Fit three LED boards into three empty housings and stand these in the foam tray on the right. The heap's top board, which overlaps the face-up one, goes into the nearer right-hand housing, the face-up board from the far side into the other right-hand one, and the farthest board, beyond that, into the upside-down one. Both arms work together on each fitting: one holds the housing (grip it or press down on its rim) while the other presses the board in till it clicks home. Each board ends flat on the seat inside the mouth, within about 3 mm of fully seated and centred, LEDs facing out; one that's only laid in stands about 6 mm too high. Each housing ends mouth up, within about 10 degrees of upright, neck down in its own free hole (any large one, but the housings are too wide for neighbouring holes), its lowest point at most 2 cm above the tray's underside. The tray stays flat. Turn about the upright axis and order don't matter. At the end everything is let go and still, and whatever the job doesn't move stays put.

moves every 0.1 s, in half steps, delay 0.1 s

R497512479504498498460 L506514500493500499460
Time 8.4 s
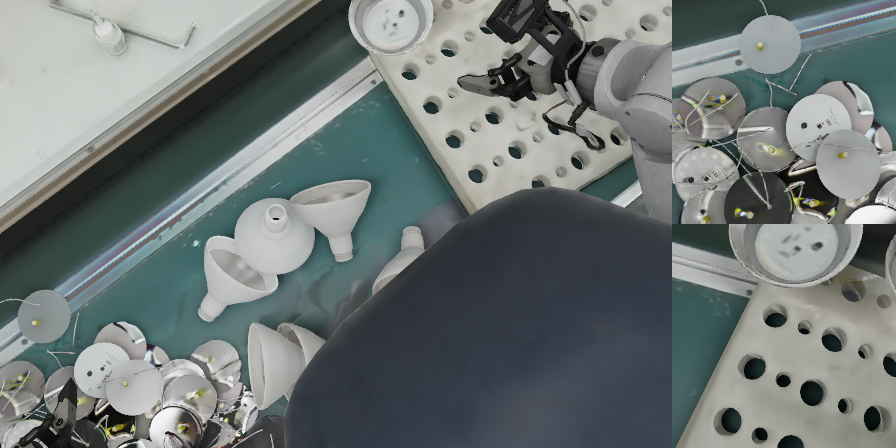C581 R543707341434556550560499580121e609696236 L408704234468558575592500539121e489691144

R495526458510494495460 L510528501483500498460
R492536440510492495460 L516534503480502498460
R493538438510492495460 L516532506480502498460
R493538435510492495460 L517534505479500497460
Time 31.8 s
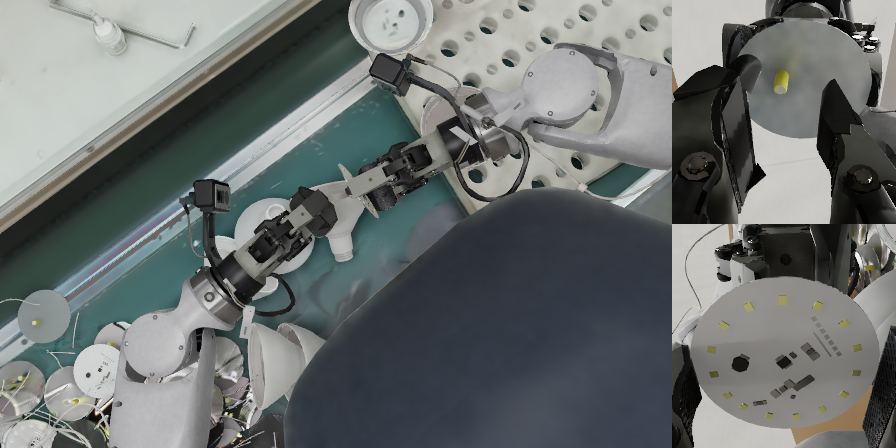C581 R504703292413531462524595521077e631668287 L497704291574484565488401489024e449690175

R539526534530486478490 L529520512498496536500
R538526536530486478490 L531516514499496537500
R538526536530486478490e501474520 L531514514499496537500
R536526535527486478490 L532516512499498537500
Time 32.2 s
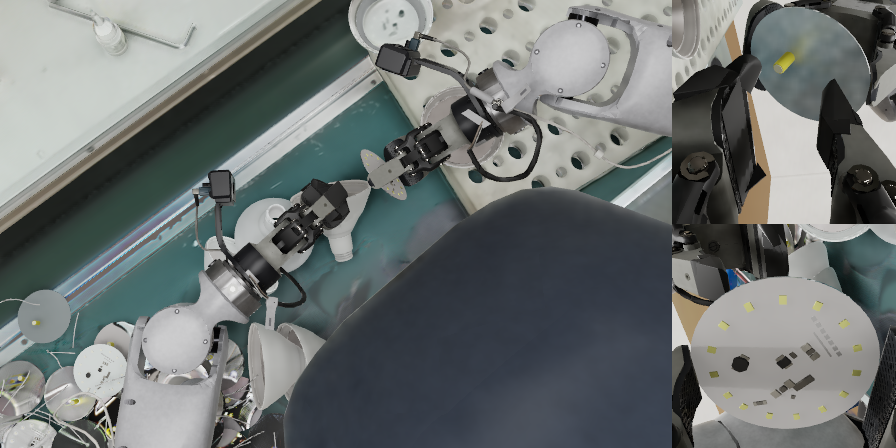C581 R512709298424552461535583543077e632661292 L502708294573505569515402491024e447689175

R536524535527486478490 L532516515499498537500
R535524536528486480490 L531516516499496537500
R536524535528486480490 L533512513501496535500e509506511
R536524535527488478490 L536512513501496535500e512508516
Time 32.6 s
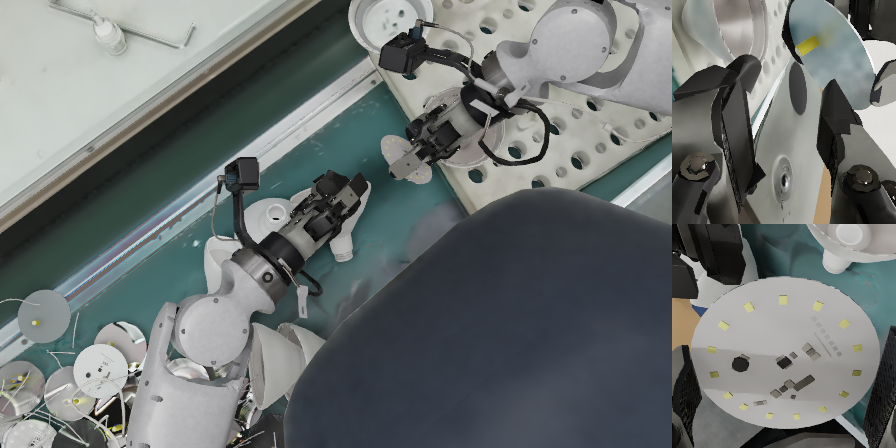C581 R520715304437570466540567562077e631657296 L508713298566525571542410493024e447689177

R536524532527486478490 L536514516499496534500
R534522530528484480490 L538514515499498534500
R534522530528486480490 L536510516501496535500
R533522529528486480490 L535512515499496537500
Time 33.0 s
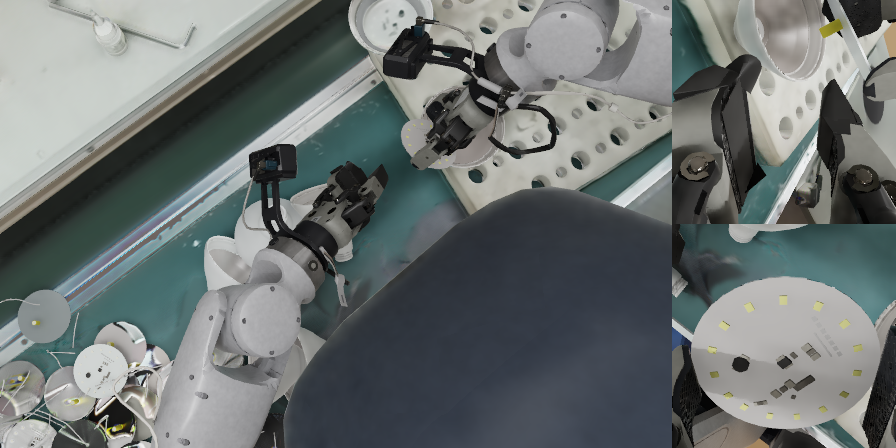C581 R528720311453585476542546578077e631655298 L513717302553543573565424497024e449690183

R533522529527486478490 L538512515499498537500
R533522529526486480490 L536512516501498535500
R528520525525486484490 L535512515501498533500
R516512515515490489490 L525508508500500521500
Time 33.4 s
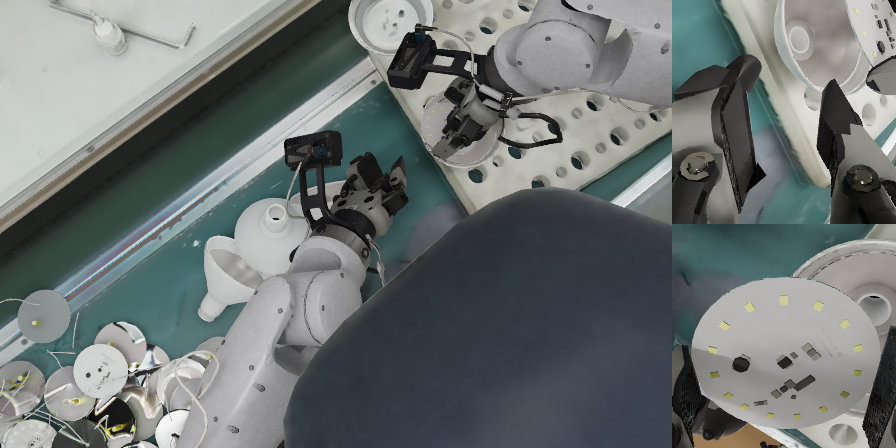C581 R536726317468594490539523589077e630655299 L519721305537555575583444500024e451690191

R516508512512492489490 L522506506498500517500
R514510515514494491490 L515510508498498520500e520502526
R512510511512494492490 L520506507500500516500e523504523
R510508509509494492490 L514508505499498513500
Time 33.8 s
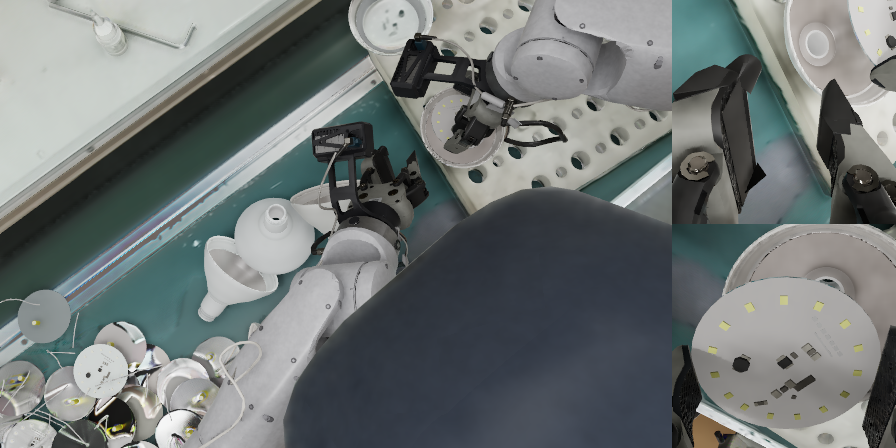C581 R540728320476597497536512593077e629655299 L522722307530560575589454501024e454690197

R506506505507496495490 L511508502499500510500
R502504504505496497490 L511504502499500507500
R503504505505496497490 L507506504501498508500
R503504505505496497490e499492504 L509506502501500508500
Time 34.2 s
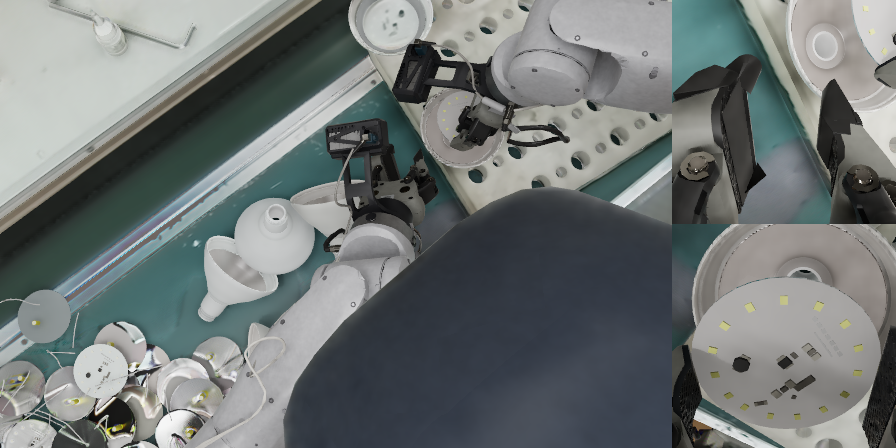C581 R542729321480598501533506594077e629655300 L524723308525562575592460503024e456690200

R506504505505496497490e500490506 L509506502499500510500
R508502509508498497490 L507504504499500510500e522508506
R503502505 L507502501e518510497
L504502498
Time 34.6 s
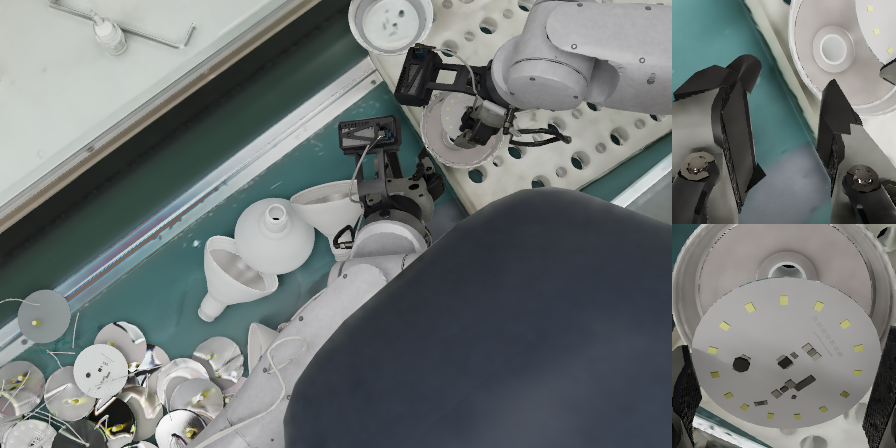C581 R543730322482598504532502595077e629654300 L525724308521563575594466503024e458690202

hold
hold
R497508500500500494490
R496518499499500489490
R490528496499500486490
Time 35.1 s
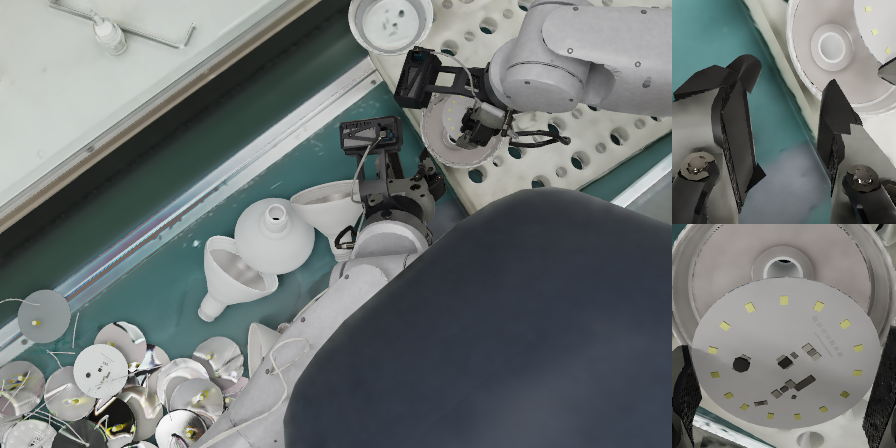C581 R543732322487599505531500595077e627657300 L525724308521563575594466503024e459691202

R489534498500500484490
R489522498499500492490
R490518496500500494490e481502515
R497520500501500493490e484494518
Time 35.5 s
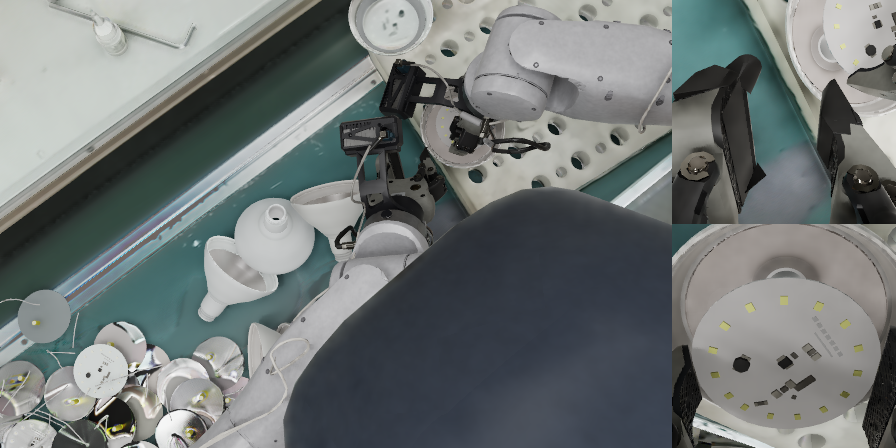C581 R542737321495600505531497595077e621664301 L525724308521563575594466503024e459691202

R499512504
R498506506
R497508503
R499506501500502500514
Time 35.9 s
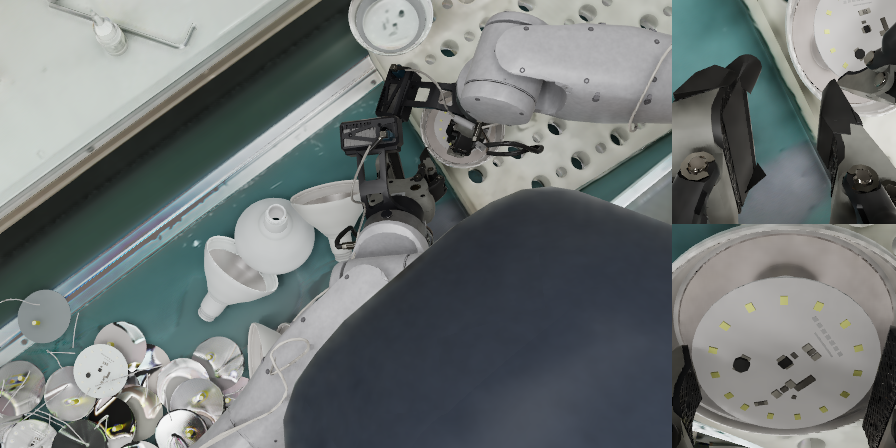C581 R542740322497600505531496595077e620663303 L525724308521563575594466503024e459691202

R500502500500500500511e499490507
R500502500500500500508e499490507
R502500504
hold
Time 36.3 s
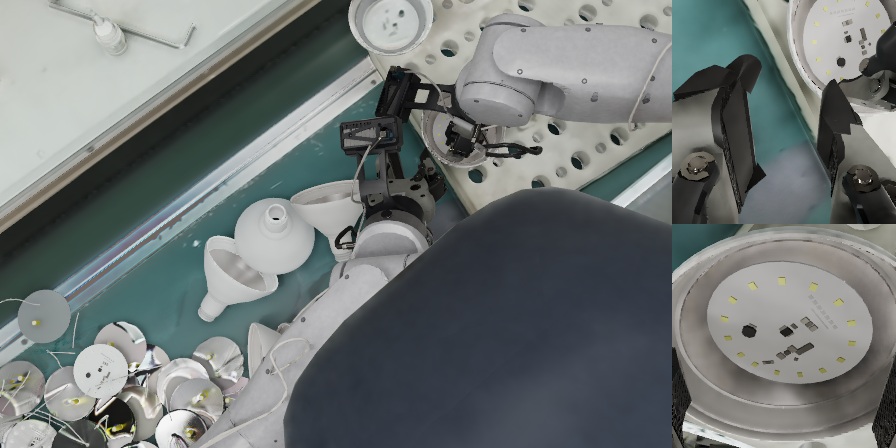C581 R542740321497600505531496595086e620662304 L525724308521563575594466503024e459691202

hold
R499492501
R499486501
R497482500
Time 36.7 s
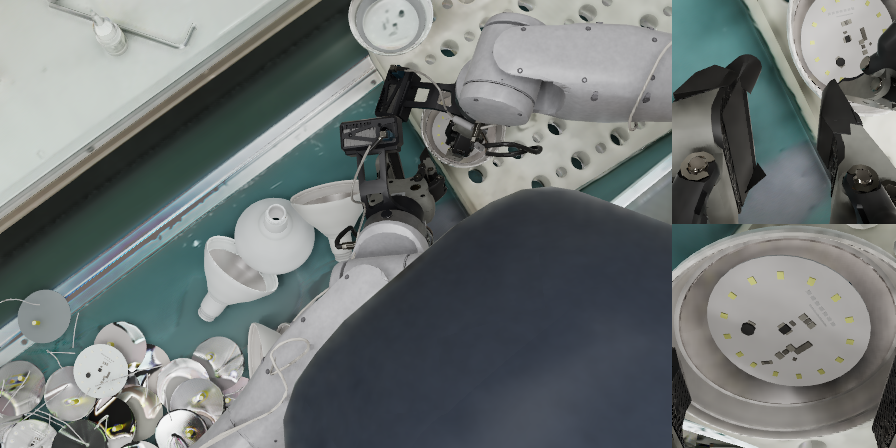C581 R542739322497600505531496595086e620662304 L525724308521563575594466503024e459691202

R497480500
R497486500e502480510
R499494501e501482508
R500498503
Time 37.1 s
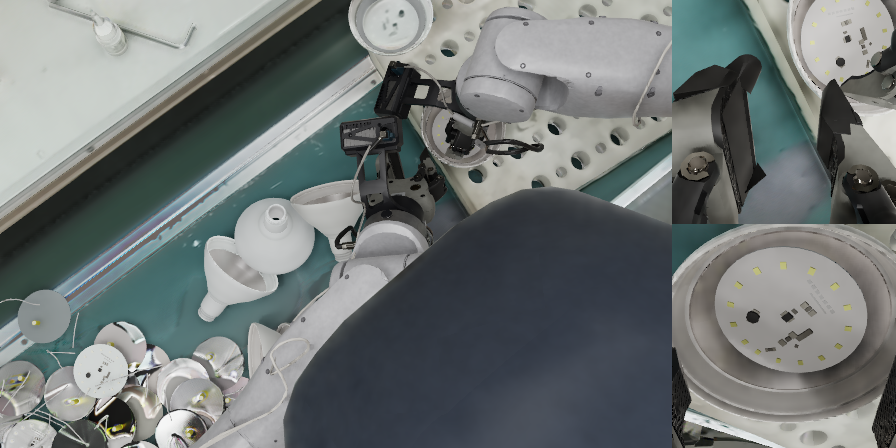C581 R542737322497600505531496595086e620660305 L525724308521563575594466503024e459691202

hold
hold
hold
R500498500496506504460
R500498497492512506460
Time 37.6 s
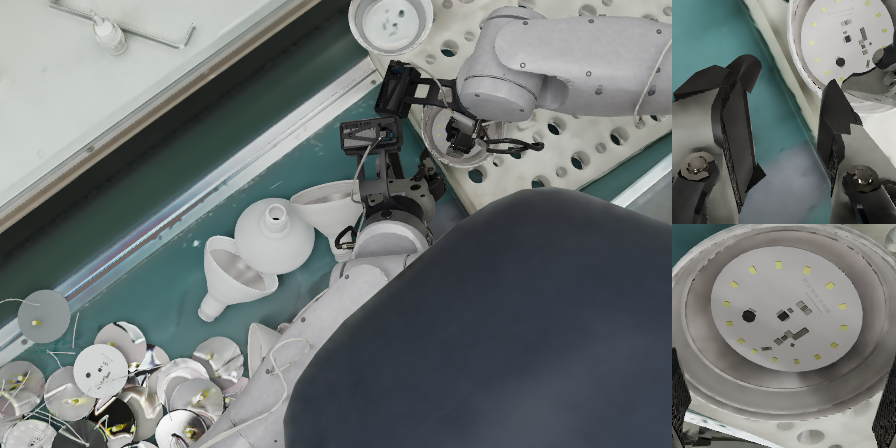C581 R541736321495600504533498595075e620659305 L525724308521563575594466503024e460691202

R504500501488520508460 L505514512503500497500
R503500503484524510460 L510528525504500496500e534516492
R506500505488522508460 L510536525501500496500e538516493
R506500505492516506470e510480501 L510532525502498494500
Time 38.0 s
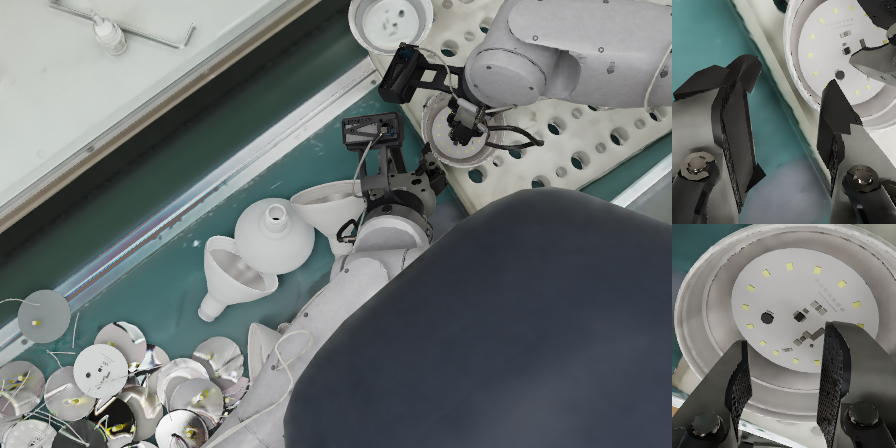C581 R541736321489599496546509588012e622657305 L527728312523561576593463501024e464692201

R506502502492514503488e509482502 L509530526
R506500505492514503500 L510532525503500497500
R502500504489518506500 L512530526504500496500
R504500504489520506500 L509528524
